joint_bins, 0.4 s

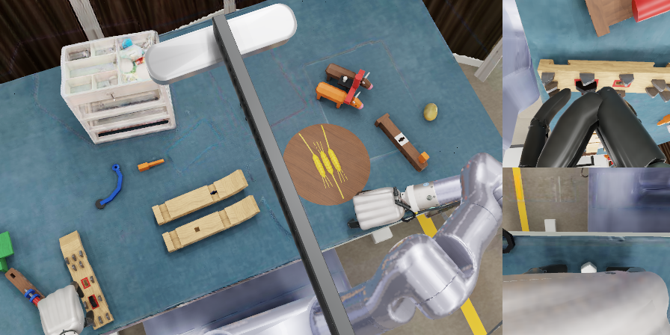R joints 23 -84 -11 -37 -146 88 -7, 207 -315 10, 0 0 -100, -2 100 0, 47, tips -16 93 121, -32 127 144, -31 74 86, -43 74 67, -58 71 57. L joints -19 -85 24 -104 56 96 24, 230 353 48, 16 -48 -86, 98 15 9, 33, tips 21 94 119, 44 118 142, 34 77 77, 47 83 63, 62 81 51. Camera -24 59 1262, 33 -12 -94, -35 -94 0

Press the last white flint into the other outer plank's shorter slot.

128 127 128 128 128 126 129 36 131 133 119 129 116 125 128 128 128 128 128 128 128 128 128 128 128 128 128 128 128 128 104 128 128 128 128 128 128 128 128 128 128 128 128 128 128 128
